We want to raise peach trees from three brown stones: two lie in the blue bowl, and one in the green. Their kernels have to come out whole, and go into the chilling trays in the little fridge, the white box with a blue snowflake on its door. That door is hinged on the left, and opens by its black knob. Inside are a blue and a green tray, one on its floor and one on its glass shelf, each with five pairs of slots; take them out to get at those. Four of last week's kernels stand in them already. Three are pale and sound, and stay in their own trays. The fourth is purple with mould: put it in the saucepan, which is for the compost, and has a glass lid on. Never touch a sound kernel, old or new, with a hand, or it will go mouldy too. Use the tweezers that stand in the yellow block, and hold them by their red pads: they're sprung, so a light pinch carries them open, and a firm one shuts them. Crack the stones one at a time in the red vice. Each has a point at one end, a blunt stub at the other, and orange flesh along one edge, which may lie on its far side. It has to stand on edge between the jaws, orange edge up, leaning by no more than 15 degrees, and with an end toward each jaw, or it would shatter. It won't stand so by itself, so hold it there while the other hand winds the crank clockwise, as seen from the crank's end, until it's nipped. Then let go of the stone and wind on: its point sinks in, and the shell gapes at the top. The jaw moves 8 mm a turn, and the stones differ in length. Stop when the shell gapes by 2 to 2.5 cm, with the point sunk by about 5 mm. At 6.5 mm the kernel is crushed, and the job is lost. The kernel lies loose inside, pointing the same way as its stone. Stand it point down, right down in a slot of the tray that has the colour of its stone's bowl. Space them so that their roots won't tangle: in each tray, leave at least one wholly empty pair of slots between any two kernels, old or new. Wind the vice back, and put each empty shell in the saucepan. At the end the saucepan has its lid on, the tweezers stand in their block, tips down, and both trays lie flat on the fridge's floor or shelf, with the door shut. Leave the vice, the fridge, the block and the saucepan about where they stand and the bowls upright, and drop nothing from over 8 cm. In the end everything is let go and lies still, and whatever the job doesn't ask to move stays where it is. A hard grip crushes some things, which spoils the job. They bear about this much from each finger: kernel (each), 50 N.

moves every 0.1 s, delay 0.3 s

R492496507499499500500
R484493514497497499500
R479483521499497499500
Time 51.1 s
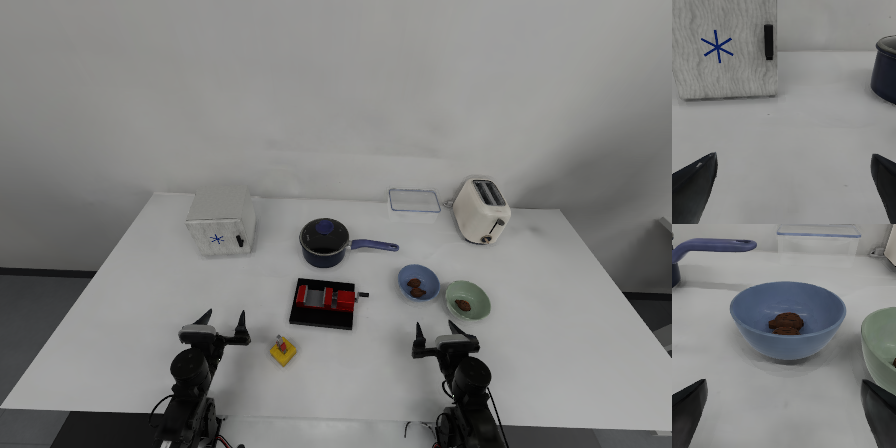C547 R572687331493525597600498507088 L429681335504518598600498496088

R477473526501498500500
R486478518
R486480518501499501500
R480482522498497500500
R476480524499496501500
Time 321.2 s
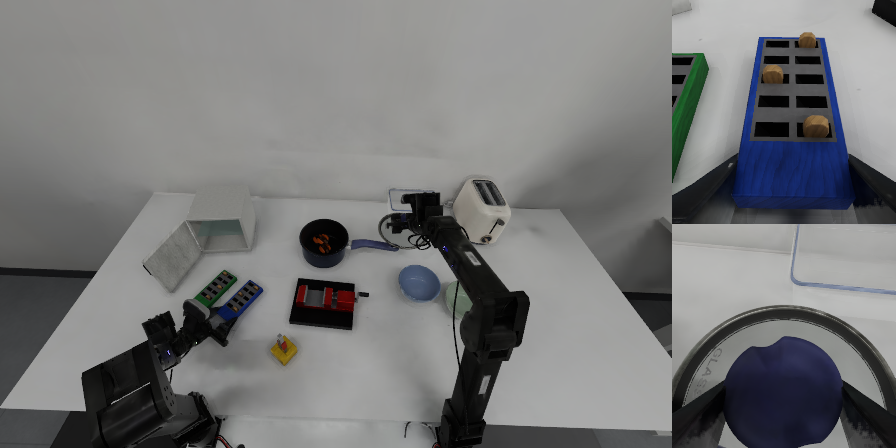C547 R560666407492569572599500510060 L424702343548549573584499446058

R472492503504495502490 L499487505500496499490
R469493504504495501490 L495484510500492499490
R461494504504494501490 L492480515501489499490
R472493503503495501490 L494486511502492499490
R471492503503495502490 L493486513502491499490
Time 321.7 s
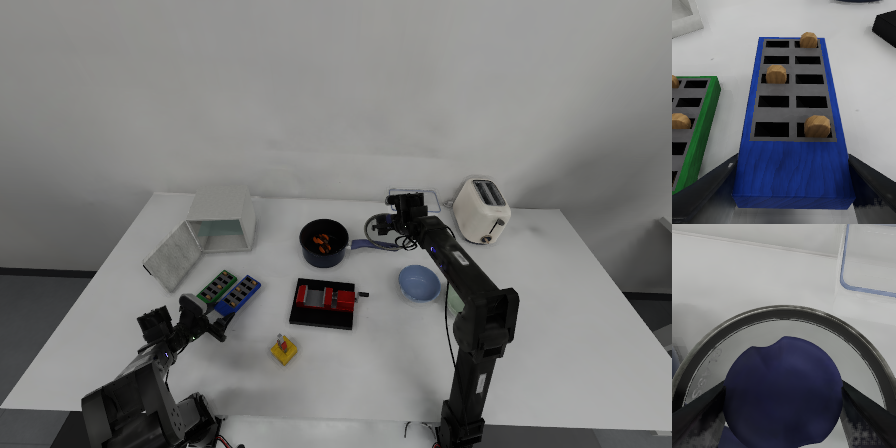C547 R547667407487569571598499518060 L423695344544549575586500450058

R468493503503494501490 L491484516502489499490
R462495502503493501490 L489481519502486500490
R473495501503495501490 L492485514503491500490
R471495500503495501490 L491485513503491500490
R466494502503494501490 L490483516502488500490
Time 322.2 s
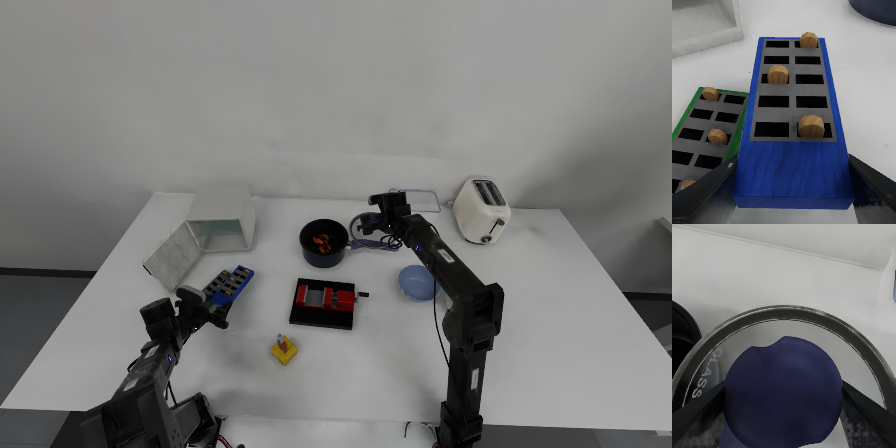C547 R532668408480568570596500528060 L419690350531550581594499465058

R461495502503493501490 L488478520503486501490
R474495501502495501490 L491483514503490500490
R472495500502495501490 L491484514503490500490
R465494501503494501490 L490481516503489500490
R463496501503493501490 L489479518504487501490
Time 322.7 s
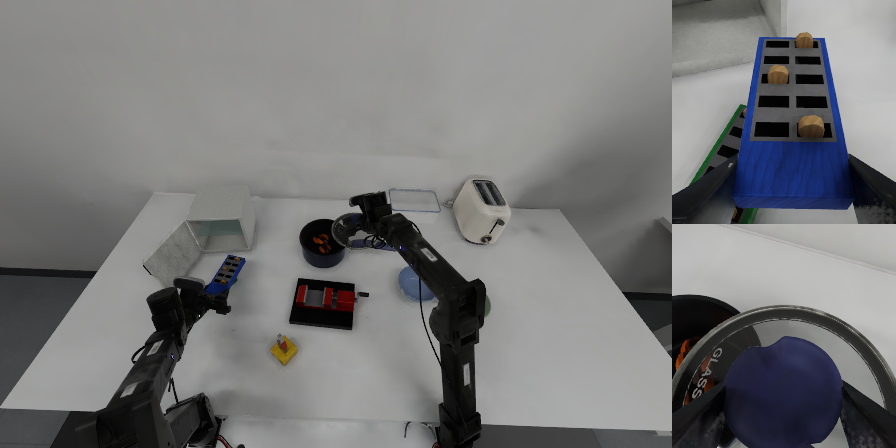C547 R517669407473568568593500537060 L416686356517550585598499481058

R474496500502495500490 L491484513503490500490
R477495500502496501490 L492486512503492500490
R477494500502496501490 L493485512503492500490
R480495502503496501490 L494486511503493500490
R482496501502497501490 L494487509503494500490
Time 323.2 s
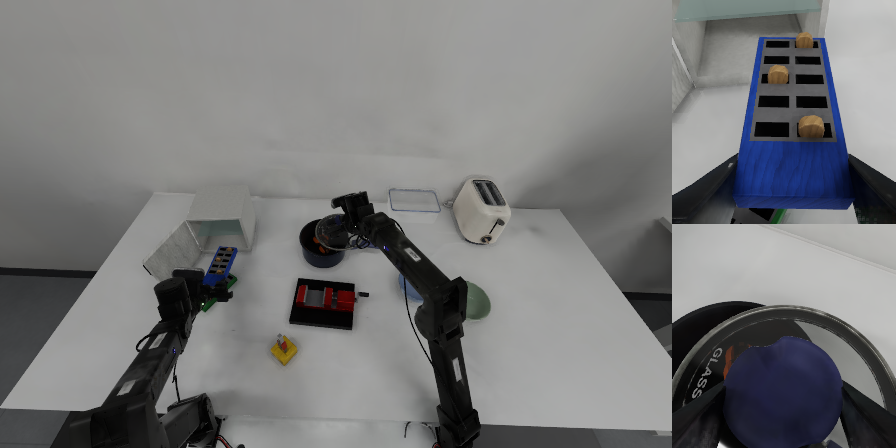C547 R504669406467568565589500545060 L413681361503550586600500496058

R484495501502497501490 L495489508503495500490
R487494501502498501490 L496489507503496500490
R488494500502498501490 L496489507503496500490
R488494501503498502490 L496489507503496500490
R488495501503498502490 L496489507503496500490
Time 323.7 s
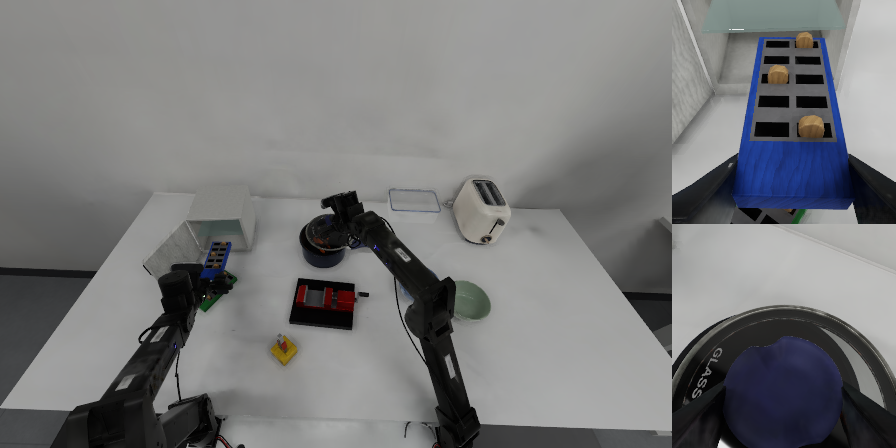C547 R498670407465568564588500548060 L411679364496550586600500505058

R488494502503498502490 L496489507503497501490
R490493502503498502490 L497490506503498501490
R493492501502498501490 L498491505503499500490
R495493501 L498492504
R495494501 L499492504503499500490
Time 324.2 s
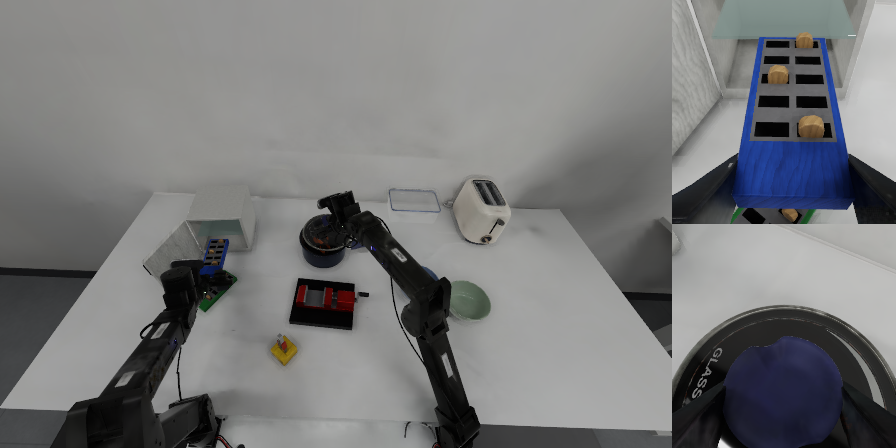C547 R496670407464568564587500549060 L410678365492550586600500509058

R495495501 L499492504503499500490
R495494501503499502490 L498492504503499500490
R496494501503500502490 L499493503
R497495500 L500495502
R499493500 L499497501
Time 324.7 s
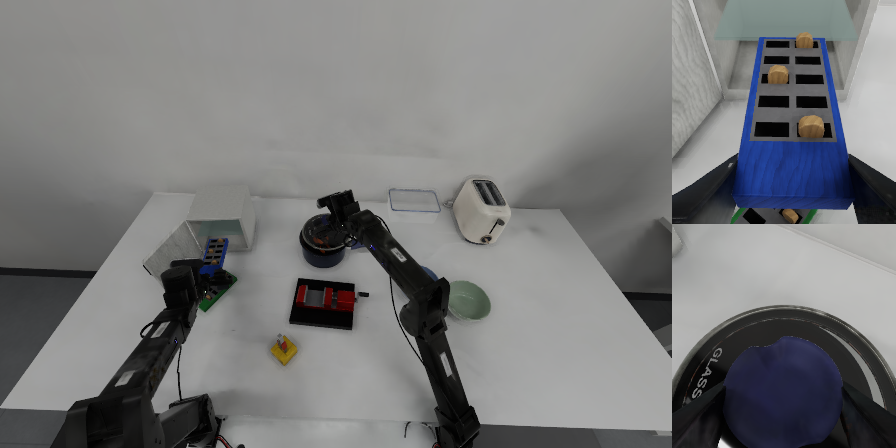C547 R495670408463568564587500550060 L410677365492550586600500509058

R501494501 L499497501
R501498501 L500498501
hold
hold
hold
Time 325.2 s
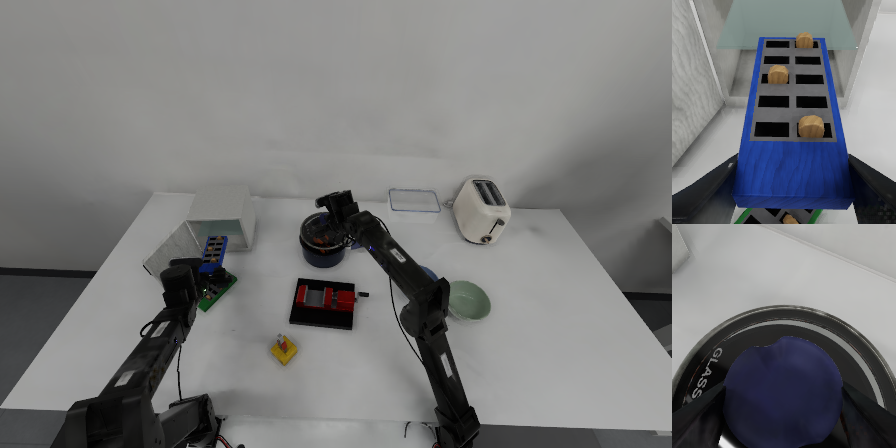C547 R494669407462566565586500551060 L410676366492548587600500510058

R500510499 L499500508
R500520498 L498499517
R499521499 L496499528
R499515501 L496499534
R500503502 L495500537
L496501537
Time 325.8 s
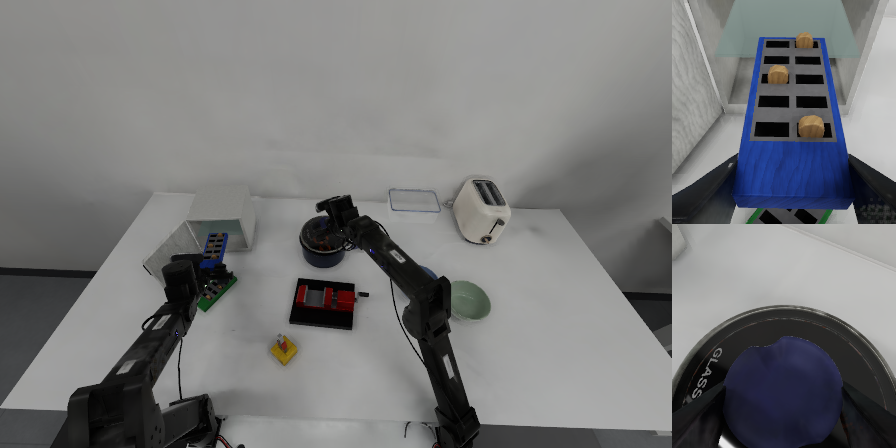C547 R494676406463568564586500550060 L409676372492548587600500510058

L497501525
L497501525
L496502531
L497503523
L498503524
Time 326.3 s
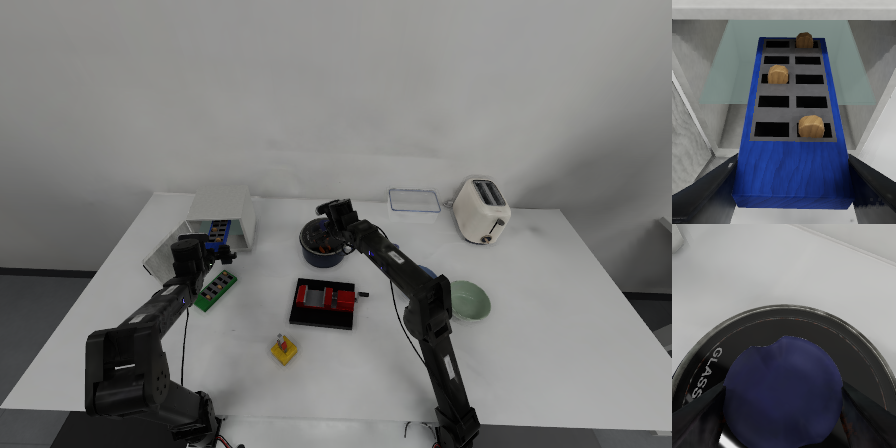C547 R494676407462566565586500550060 L408675388492548588600500510058

L497503528
L497505523
L498507518
L498506517
L498507516
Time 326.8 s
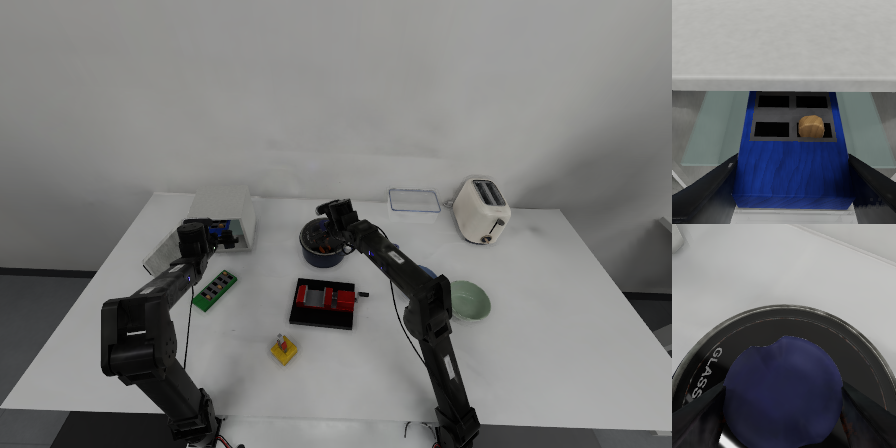C547 R494676407462566565586500550060 L406675401492547588600500509058

L499507512
L499507509
L500509506
L500512503
L500512502
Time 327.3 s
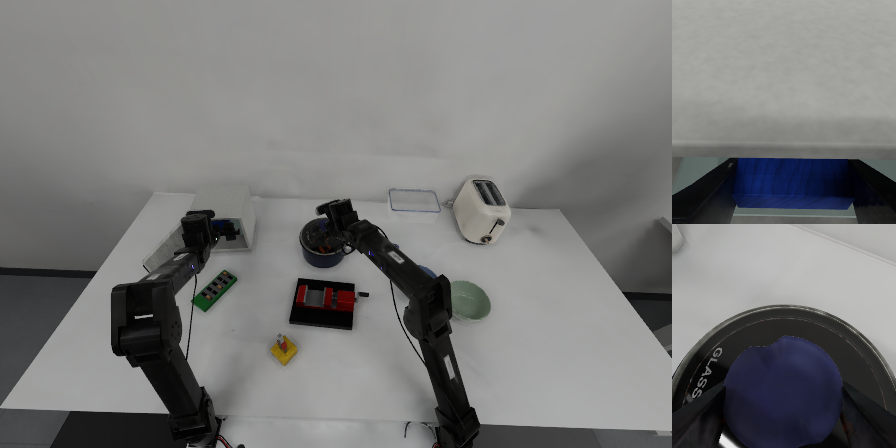C547 R494676407462566565586500550060 L405675408492547588600500510058

L500511501
L500511500
L500511500
L500510499
L500508499
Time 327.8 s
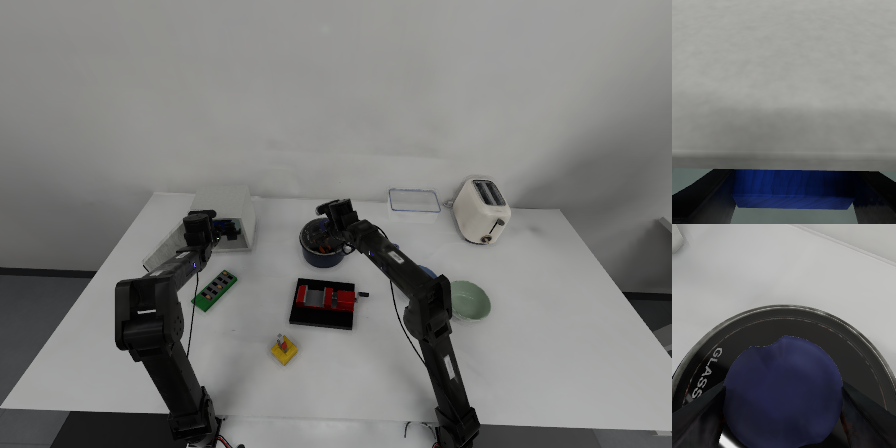C547 R494676407462566565586500550060 L405677410492547588600500510058

L501507499
L501507499
L500507499
L500506499
L500503500
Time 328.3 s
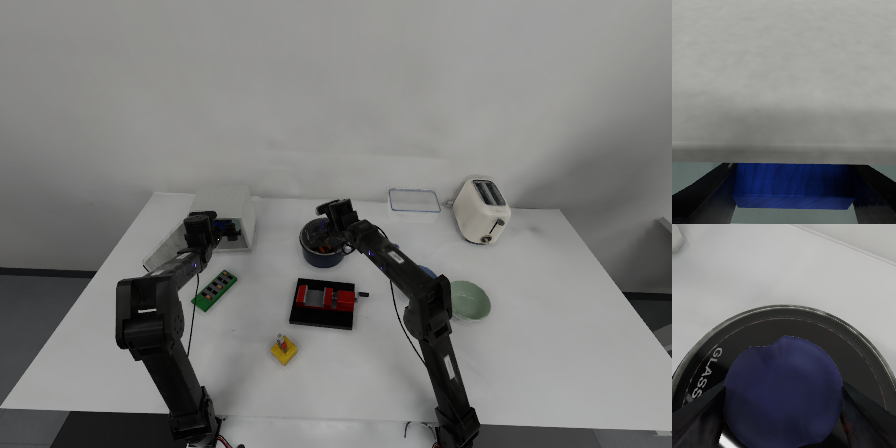C547 R494676407462566565586500550060 L405678410492547588600500510058

hold
hold
hold
L500501500500500500519
L500501500500500500519
L500501499499500500513
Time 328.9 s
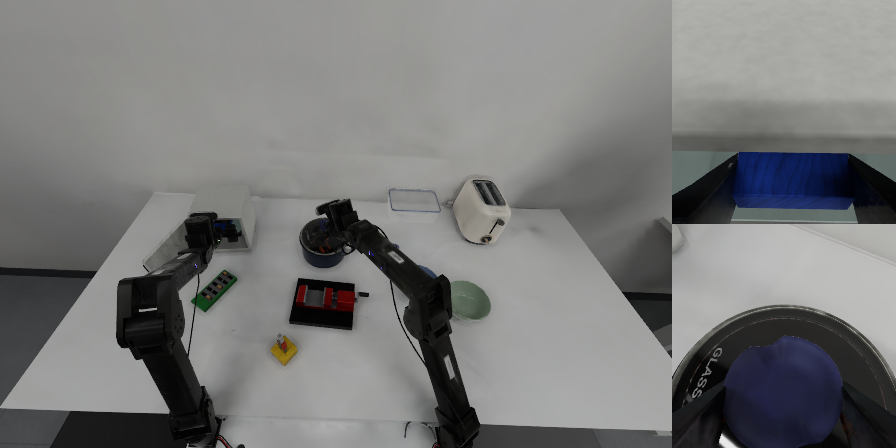C547 R494676407462566565586500550060 L405680410492548587600500510058

L501502499
L501503499
hold
hold
R500500500499500500529
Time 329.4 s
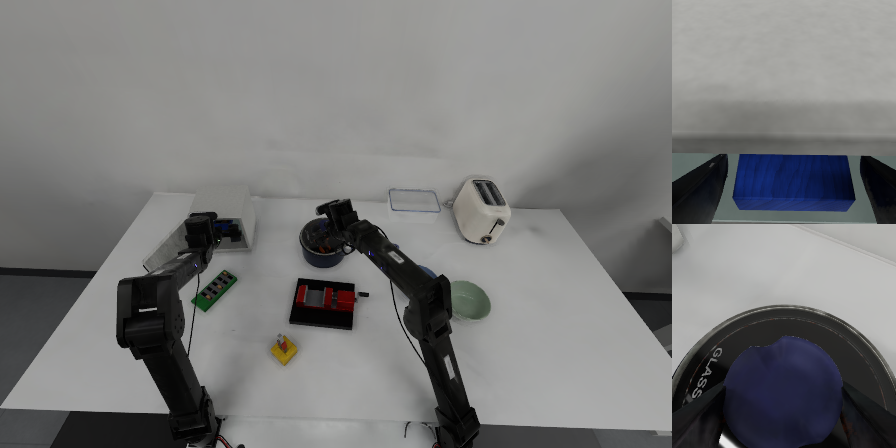C547 R494676407462566565586500550060 L405680410492548587600500510076

R500500500499500500529
R499500500500500500523
R500504499499500499505
R500504500
R500503500
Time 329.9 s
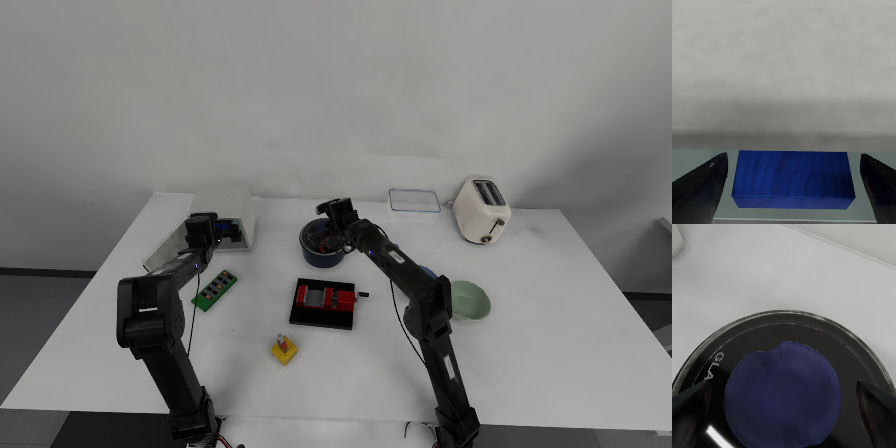C547 R494675407462566565586500550087 L405680409492549587600500510076

R500502500
L501493487
L503486475
R504488493 L503485469501501500500
R509475487 L503490469501503500500
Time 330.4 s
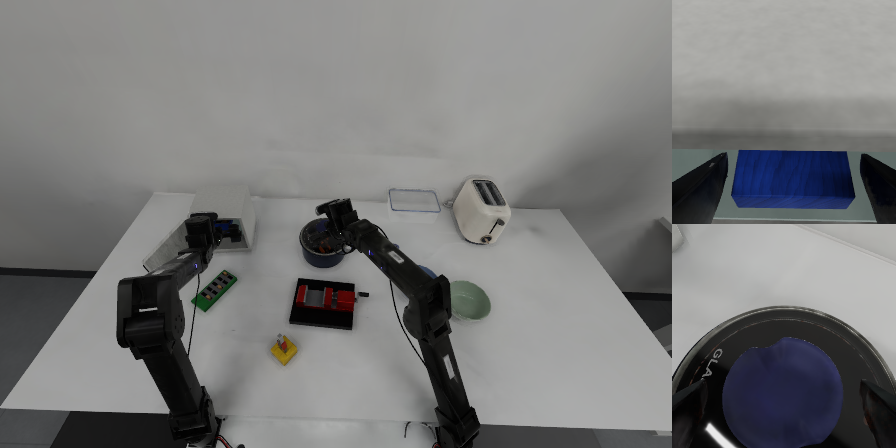C547 R494676407462567564586500550087 L406680408492549587600500510076

R510469486 L501495473500504500500
R516473486501501501500 L500500472500508500500
R524483484500503500500 L500506467500512500500
R527484483500504500500 L500510463501514500500
R520486492501504501500 L502503477502510501500
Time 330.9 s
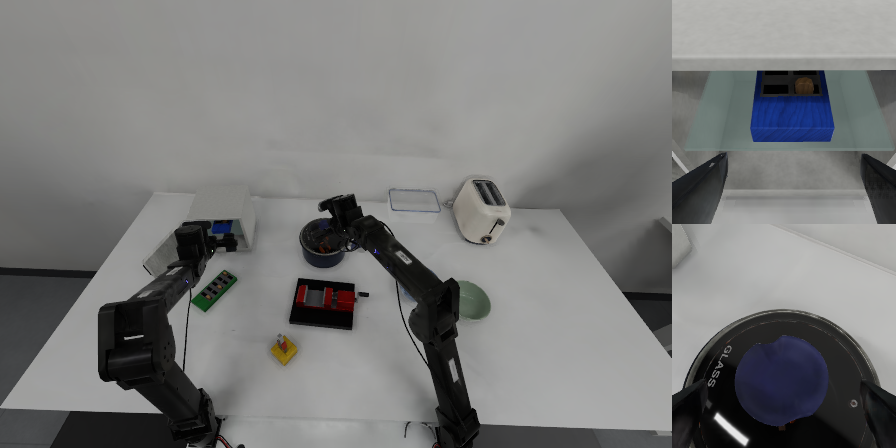C547 R497667402462566564586500550087 L406676394495549587600500506076

R524491494501505501500 L502501478502510501500
R531498491501506501500 L501504471502512501500
R539496489501508501500 L500508464502514500500
R527491495502506501500 L502505476501511500500
R525492494502506501500 L502505476501511500500
